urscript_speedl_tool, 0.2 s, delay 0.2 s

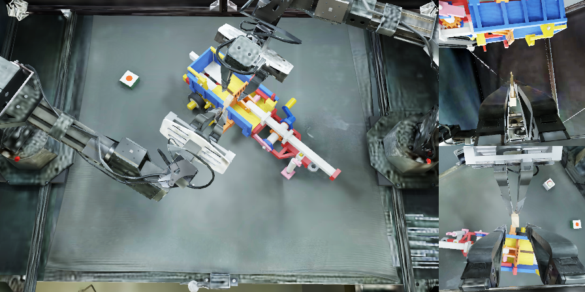R 30 723 389, -41 79 -45, -83 -11 55, 28. L 7 764 361, 45 40 80, -83 -13 54, 3. Camera 993, 0 93 35, 100 0 0

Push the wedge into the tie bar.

speedl(in_tool([0.001, 0.000, 0.024, 0.00, 0.00, 0.00]), a=5) # right
rq_move(139) # right
speedl(in_tool([0.000, 0.000, 0.000, 0.00, 0.00, 0.00]), a=5) # left
rq_move(255) # left
